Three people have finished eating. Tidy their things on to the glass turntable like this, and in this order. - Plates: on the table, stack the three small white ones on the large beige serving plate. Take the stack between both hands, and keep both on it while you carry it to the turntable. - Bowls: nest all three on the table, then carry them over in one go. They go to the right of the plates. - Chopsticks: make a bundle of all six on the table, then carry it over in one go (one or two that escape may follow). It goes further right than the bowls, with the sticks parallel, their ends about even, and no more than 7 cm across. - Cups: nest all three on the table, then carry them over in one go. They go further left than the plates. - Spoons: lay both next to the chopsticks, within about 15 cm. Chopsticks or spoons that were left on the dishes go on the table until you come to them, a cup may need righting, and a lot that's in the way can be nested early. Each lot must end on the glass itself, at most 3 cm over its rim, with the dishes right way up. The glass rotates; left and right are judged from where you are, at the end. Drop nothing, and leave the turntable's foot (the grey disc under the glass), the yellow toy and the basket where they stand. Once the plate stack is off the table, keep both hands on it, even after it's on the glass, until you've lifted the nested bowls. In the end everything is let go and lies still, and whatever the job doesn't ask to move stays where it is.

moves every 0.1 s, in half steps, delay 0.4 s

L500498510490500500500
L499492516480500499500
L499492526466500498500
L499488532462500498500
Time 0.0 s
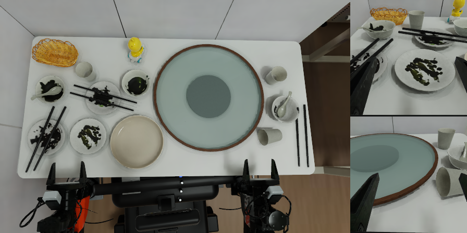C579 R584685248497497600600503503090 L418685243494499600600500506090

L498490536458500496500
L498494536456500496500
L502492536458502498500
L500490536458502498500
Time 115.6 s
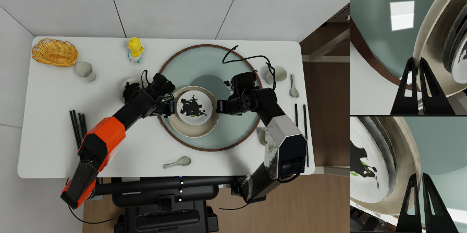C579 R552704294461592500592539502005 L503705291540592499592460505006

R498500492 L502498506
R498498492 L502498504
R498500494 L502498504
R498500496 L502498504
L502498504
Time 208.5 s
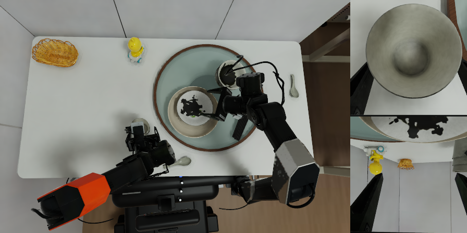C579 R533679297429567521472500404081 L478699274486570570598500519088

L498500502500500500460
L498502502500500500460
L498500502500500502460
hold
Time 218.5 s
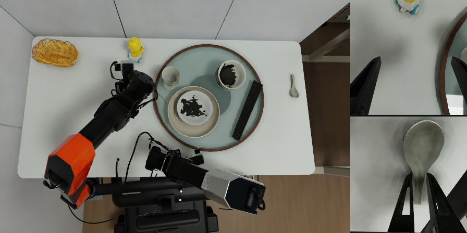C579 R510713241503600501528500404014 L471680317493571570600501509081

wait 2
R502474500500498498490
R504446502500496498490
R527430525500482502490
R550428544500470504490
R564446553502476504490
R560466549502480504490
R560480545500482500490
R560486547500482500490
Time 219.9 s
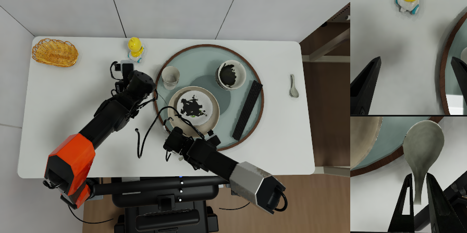C579 R525700253503600502555500416014 L471680317493571570600501509081

R562490545500482502490
R562492547500482502490
R562494547500482500490
R560494545502482500490
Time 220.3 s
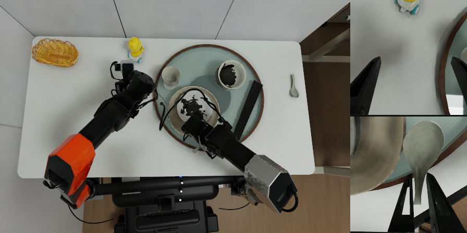C579 R537698262503600502568499427014 L471680317493571570600501509081

R558500545502482502490
R558506545502482502490
R554508540500484500490
R537506526500492500490
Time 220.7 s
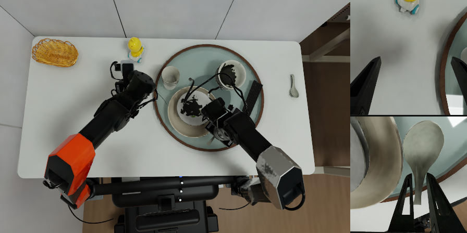C579 R549698271503600502580499440014 L471680317493571570600501509081

R521518517500494500490
R513524513500492500490
R514526507498494500490
R512522505500494500490
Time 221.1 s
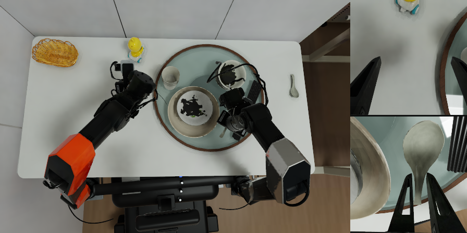C579 R560699279502600503587500452014 L471680317493571570600501509081

R510516504
R506510502500498500490
R504510502
R502512500
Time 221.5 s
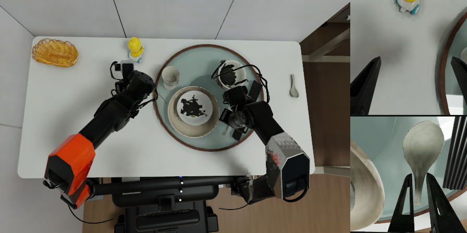C579 R563703282502600504590500456014 L471680317493571570600501509081

R500514498
R500514498
R500506500
hold
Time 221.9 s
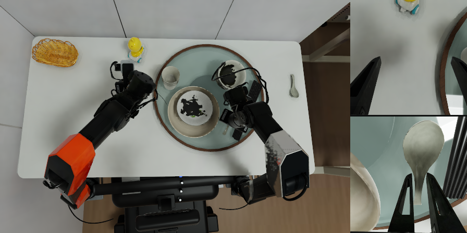C579 R564707282502600504591500458014 L471680317493571570600501509081

hold
hold
R500500500500498500514
R500500500500500500509
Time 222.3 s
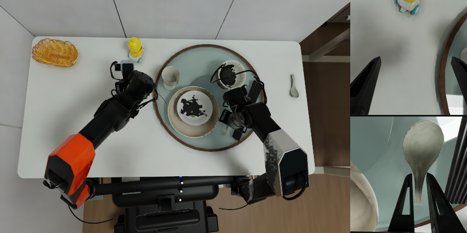C579 R564708282502600504591500458014 L471680317493571570600501509081

R500500500500500500506
hold
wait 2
R500472498500500500509
R502444498500500500509
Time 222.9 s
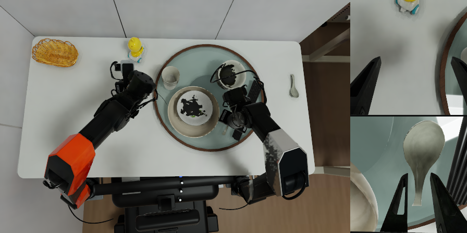C579 R564708282502600504591500458023 L471680317493571570600501509081

R525450519508494500505
R551468534514490501500
R560482535514494499500
R562490535514494497500
R564496535514492497500
R568500535514494499500
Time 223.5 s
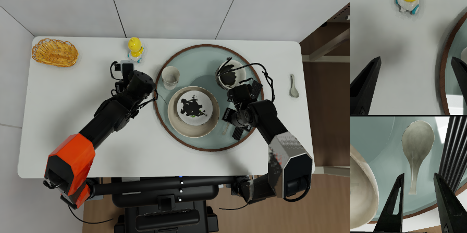C579 R567702284502600505593500462031 L471680317493571570600501509081

R571504533512494499500
R571502533512494499500
R569504533512494499500
R569504533514494497500
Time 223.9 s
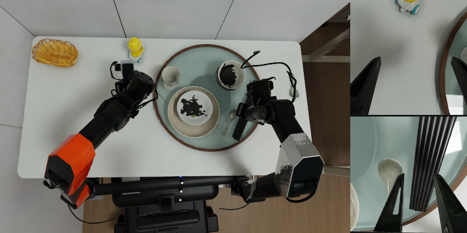C579 R579700291503599514595501469031 L471680317493571570600501509081

R569506533512492499500
R569506533512492499500
R571506533512494499500
R570502535512492497500
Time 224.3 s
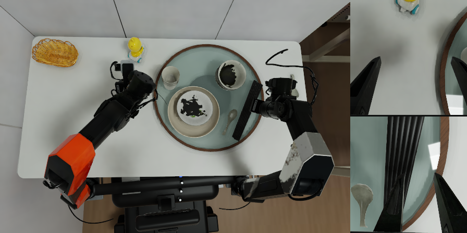C579 R593700298504597524597502476031 L471680317493571570600501509081

R570500535512492497500
R570502537514492499500
R572502537514494499500
R572502535512494497500
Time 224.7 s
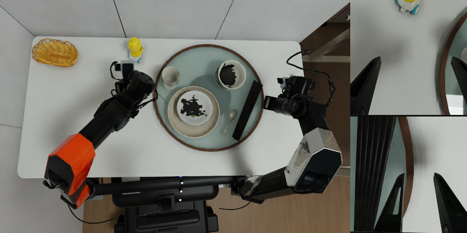C579 R606701304503595532599502484031 L471680317493571570600501509081

R570502535512492497500
R566502535512492499500
R559502531510494498500
R547500524508496498500
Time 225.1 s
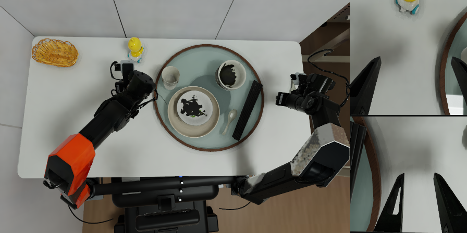C579 R619702311502592540600502491031 L471680317493571570600501509081

R535502522508496498500
R527506519506496498500
R523508517506496498500
R519506515
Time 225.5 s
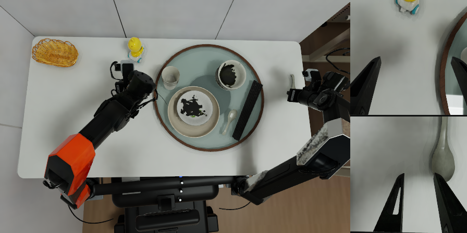C579 R631702317500589546600501497031 L471680317493571570600501509081

R516504511504498500500
R514502511
R516504511504498498500
R514504511
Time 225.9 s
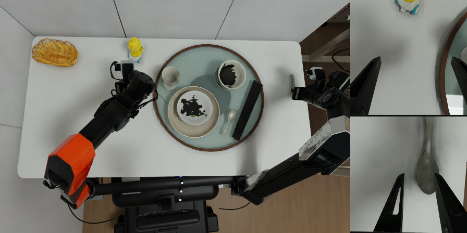C579 R636704320500587550600500500031 L471680317493571570600501509081

R512504509
R506500506
R504498502
hold
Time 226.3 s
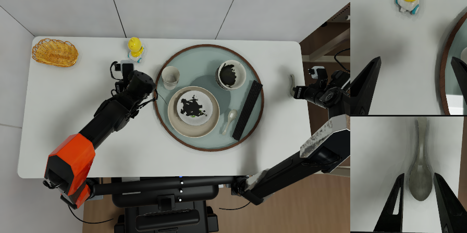C579 R638705322499586552600500502031 L471680317493571570600501509081

hold
hold
R499510512
R497520520
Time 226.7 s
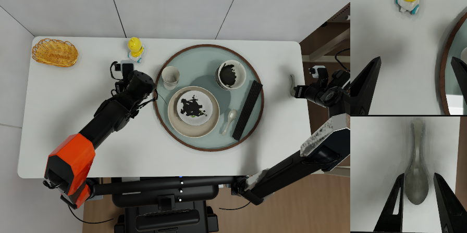C579 R639705323500585552600499502031 L471680317493571570600501509081

R497522516
R495518514
R499514514502502500500
R497516512
R498512508
R496514504
